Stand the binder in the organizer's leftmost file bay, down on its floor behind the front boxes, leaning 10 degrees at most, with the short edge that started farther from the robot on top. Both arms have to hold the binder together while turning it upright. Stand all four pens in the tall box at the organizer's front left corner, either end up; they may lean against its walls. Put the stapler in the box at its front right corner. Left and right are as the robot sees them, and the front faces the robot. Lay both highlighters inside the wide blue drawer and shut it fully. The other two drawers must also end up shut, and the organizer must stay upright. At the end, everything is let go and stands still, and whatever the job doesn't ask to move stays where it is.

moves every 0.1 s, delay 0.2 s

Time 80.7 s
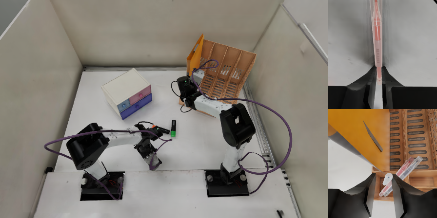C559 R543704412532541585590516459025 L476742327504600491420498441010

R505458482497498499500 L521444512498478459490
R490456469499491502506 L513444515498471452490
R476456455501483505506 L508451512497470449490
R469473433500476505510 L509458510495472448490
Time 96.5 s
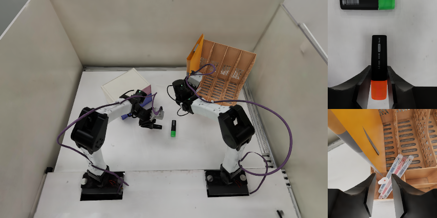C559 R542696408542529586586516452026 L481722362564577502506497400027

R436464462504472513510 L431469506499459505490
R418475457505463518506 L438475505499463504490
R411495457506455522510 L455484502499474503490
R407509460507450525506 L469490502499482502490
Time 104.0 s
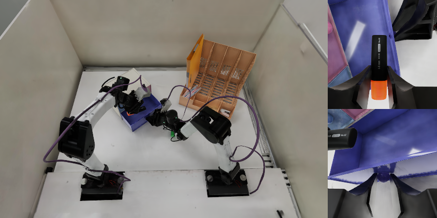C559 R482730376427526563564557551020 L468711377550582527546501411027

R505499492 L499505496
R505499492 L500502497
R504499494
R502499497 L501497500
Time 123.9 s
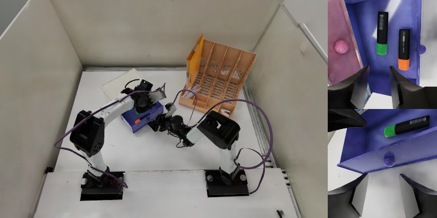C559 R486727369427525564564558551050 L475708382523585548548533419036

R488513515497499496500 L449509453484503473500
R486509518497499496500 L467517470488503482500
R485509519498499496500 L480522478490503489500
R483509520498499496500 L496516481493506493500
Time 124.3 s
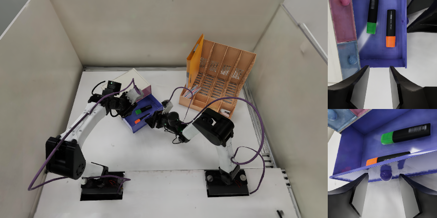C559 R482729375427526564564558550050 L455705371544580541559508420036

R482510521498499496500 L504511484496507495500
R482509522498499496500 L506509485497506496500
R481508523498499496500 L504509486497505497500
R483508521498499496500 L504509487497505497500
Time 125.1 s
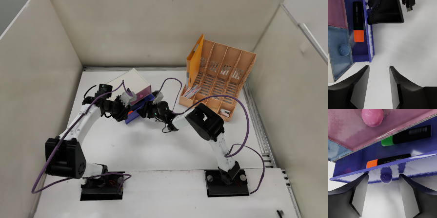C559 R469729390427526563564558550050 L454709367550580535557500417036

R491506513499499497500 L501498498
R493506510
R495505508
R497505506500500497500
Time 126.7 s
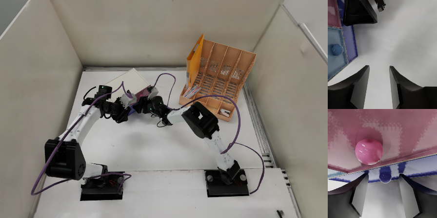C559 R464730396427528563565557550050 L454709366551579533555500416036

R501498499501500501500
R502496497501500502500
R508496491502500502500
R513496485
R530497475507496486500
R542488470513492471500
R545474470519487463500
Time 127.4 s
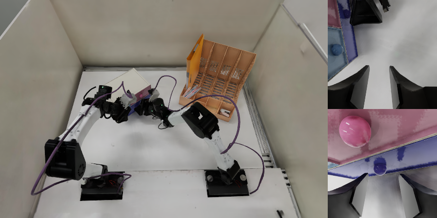C559 R468735393428531562567555550050 L454709366551579533555500416036

R542466472523484460500
R531463478523484467500
R525471478520485471500
R519482481513489479500
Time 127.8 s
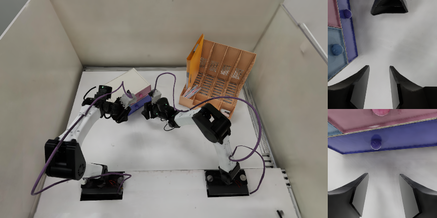C559 R479725387433542561573521565050 L454709366551579534555500416036

R513488482508492486500
R508491486505495492500
R505492488503497496500
R502491490502498498500
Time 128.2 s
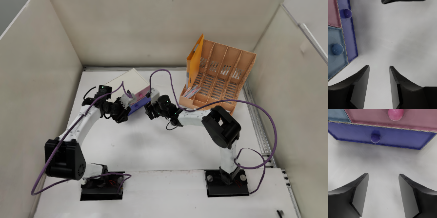C559 R483722384435547560569502573050 L454709366551579534555500417036

R501489490
R500488491
R500487491
R499487493
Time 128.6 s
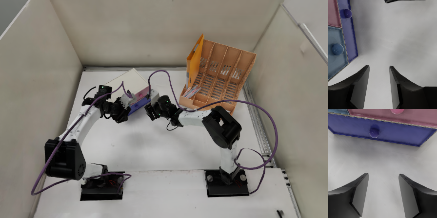C559 R484723384436549559568500573050 L454709366551579534555500417036

R499491496
R500497499
R501504500
R501505500
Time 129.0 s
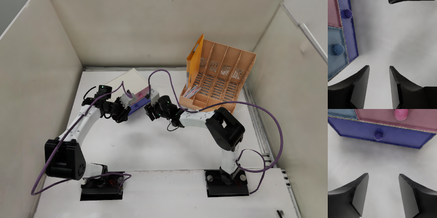C559 R484718382434546560567499574050 L454709366551579534555500417036

R501504500
R500503500
R500503500
R500503501
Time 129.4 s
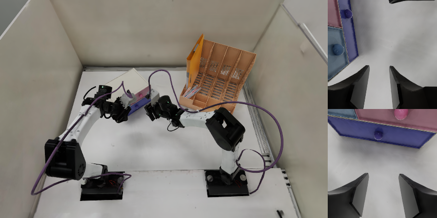C559 R484719382435547560567499574050 L454709366551579534555500417036

R500503500
R500503500
R500503500
R500502500
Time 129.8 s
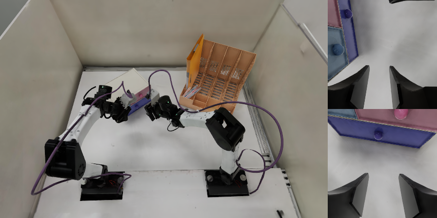C559 R484719382435547560567499574050 L454709366551579534555500417036

R500503500
R500503500
R500502500
R500502500
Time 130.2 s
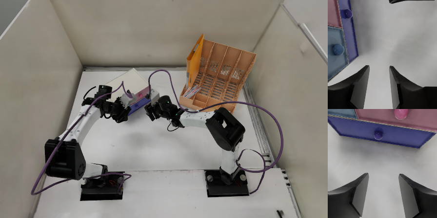C559 R484719382435547560567499574050 L454709366551579534555500417036

R500502500
R500502500
R500502500
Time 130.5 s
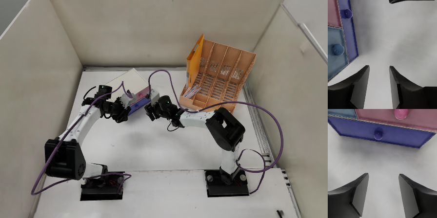C559 R484719382435547560567499574050 L454709366551579534555500417036

R500502500
R500502500
done
